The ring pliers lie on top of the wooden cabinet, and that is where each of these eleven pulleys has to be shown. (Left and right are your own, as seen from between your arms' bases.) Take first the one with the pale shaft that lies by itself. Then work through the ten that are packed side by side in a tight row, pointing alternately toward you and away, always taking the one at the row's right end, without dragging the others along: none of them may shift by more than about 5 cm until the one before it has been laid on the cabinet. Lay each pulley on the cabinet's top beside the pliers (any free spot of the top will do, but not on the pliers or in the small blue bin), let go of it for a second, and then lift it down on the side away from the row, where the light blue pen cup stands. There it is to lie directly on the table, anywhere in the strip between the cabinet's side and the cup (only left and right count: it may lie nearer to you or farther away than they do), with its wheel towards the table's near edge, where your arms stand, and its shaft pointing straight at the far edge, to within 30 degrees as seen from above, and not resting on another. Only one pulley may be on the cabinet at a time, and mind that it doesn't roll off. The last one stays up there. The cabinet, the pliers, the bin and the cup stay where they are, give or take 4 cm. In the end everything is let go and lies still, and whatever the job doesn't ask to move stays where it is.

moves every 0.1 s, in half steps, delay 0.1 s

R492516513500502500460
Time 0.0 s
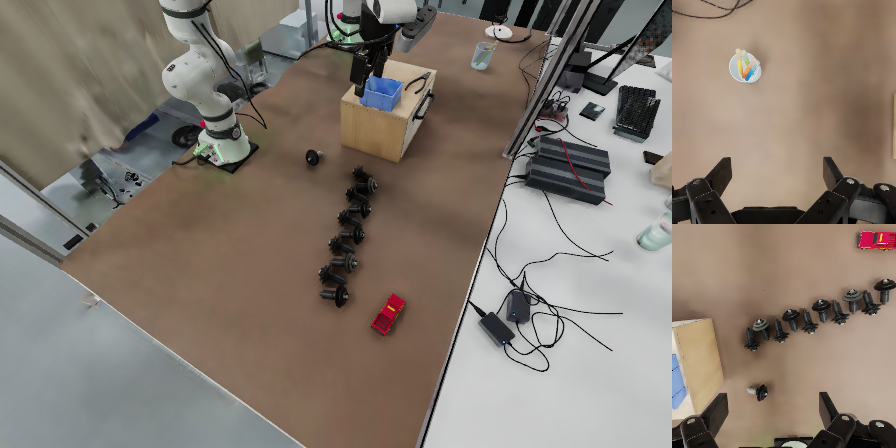C555 R519602417492599507446502416087e423549470 L646601644501600495449496414088e541544707

R486530526500506500460
R469564557496520501460
R453588584494536502467
R436610612492554503477
R420620628491566503486
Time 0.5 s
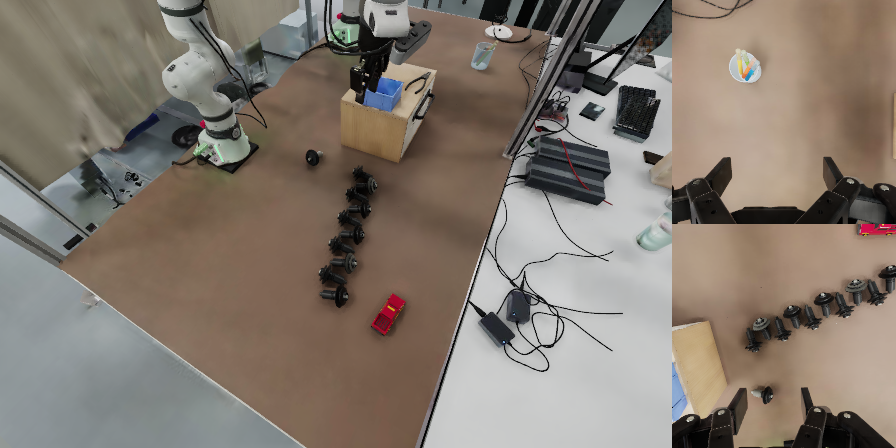C555 R518614424491599507435500424046e418547474 L646601644501600495449496414088e541544707

R409626632487580505495
R404630631486588503500
R405630627484594503500
R405630622484596502500
R408628619483598500500
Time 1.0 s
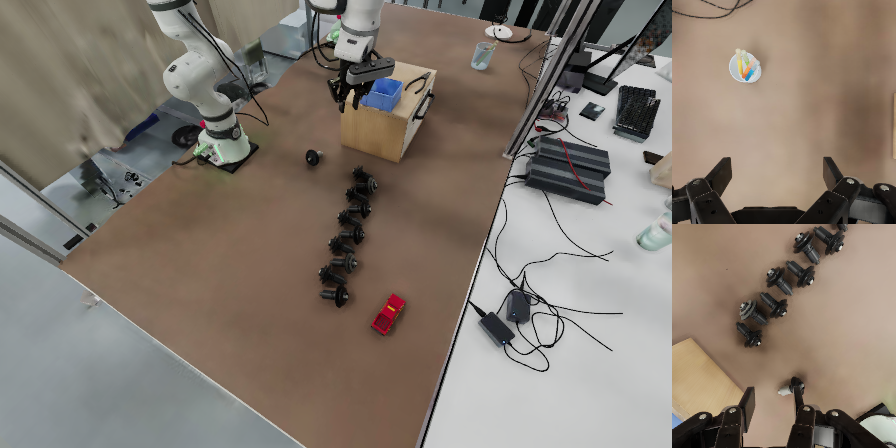C555 R506638446488599504406491467041e405543484 L646601644501600495449496414088e541544707

R414628617483600500500
R415630613485598499500
R418634610485596499500
R423638599484590497500
R427642594484584497500
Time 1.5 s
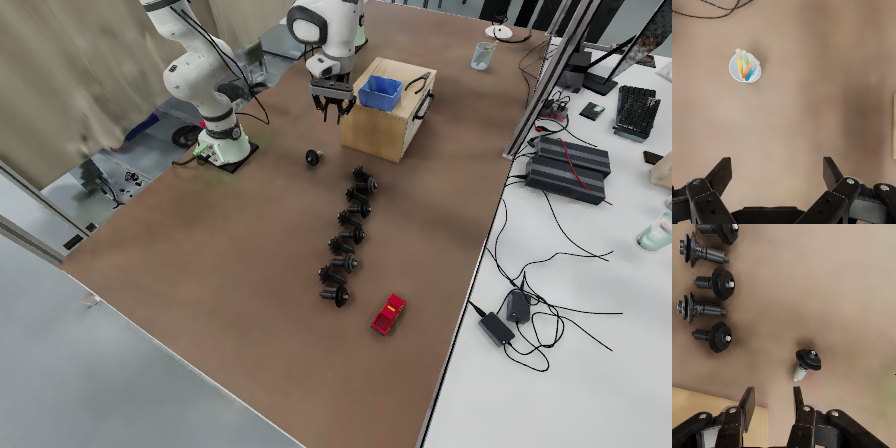C555 R494664467488599501404488527041e398542491 L646601644501600495449496414088e541544707

R437636573488568496500
R446630557490556497500
R461606535495538498500
R476586521499524498500
R488560508500512500500
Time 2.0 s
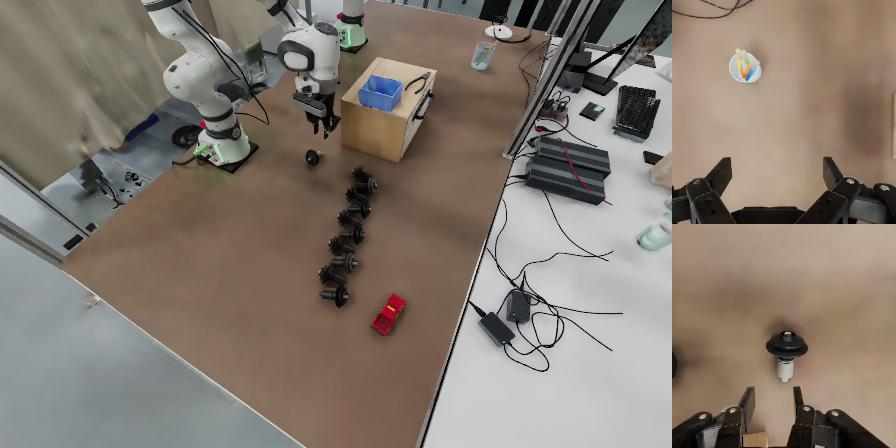C555 R484686478489599499417491556041e401542492 L646601644501600495449496414088e541544707

R494542502500508500500
R499526498
R498514494
R498506494
R499502492
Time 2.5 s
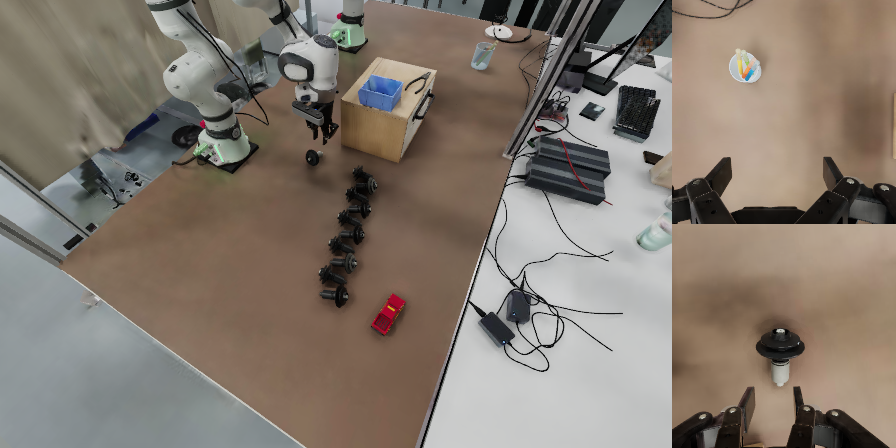C555 R484692480488599501419490558041e406543490 L646601644501600495449496414088e541544707

R499502492
R499502492
R498502494
R497502497
hold
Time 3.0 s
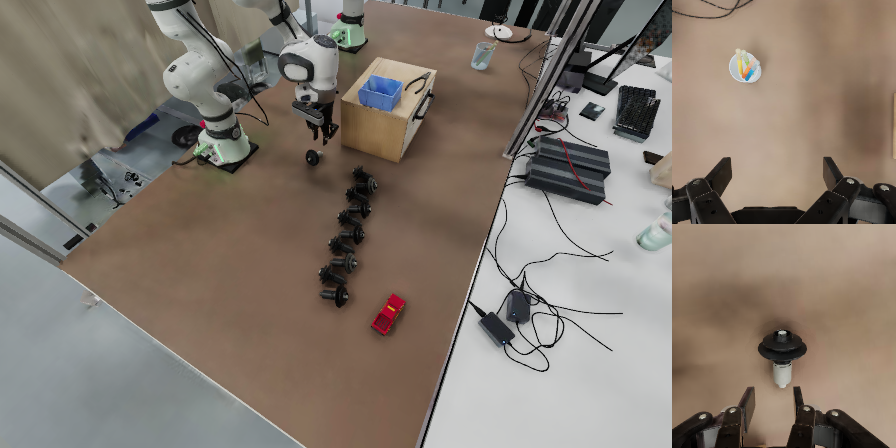C555 R484692479489599499419491558041e407543490 L646601644501600495449496414088e541544707

hold
hold
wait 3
R495514498499502498500
R490528495501506496500
R486552496
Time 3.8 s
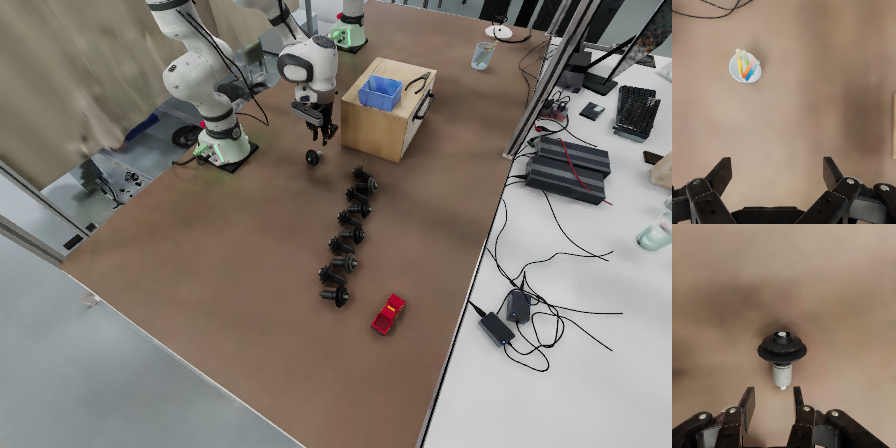C555 R484693478490600499420493559041e408543489 L646601644501600495449496414088e541544707

R484570497
R487574500
R492574503
R497562503
R499552503
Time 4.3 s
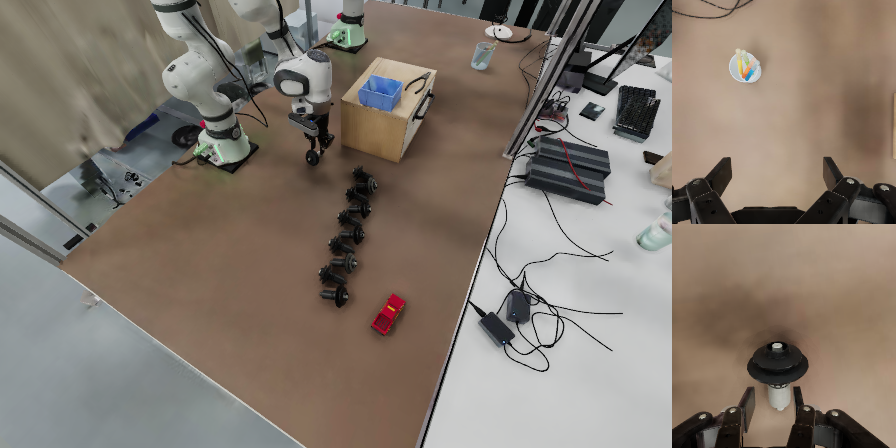C555 R481704478491600498420494560041e416545484 L646601644501600495449496414088e541544707

R500538500
R503530497
R505522496
R506518494
R502514495501502502500
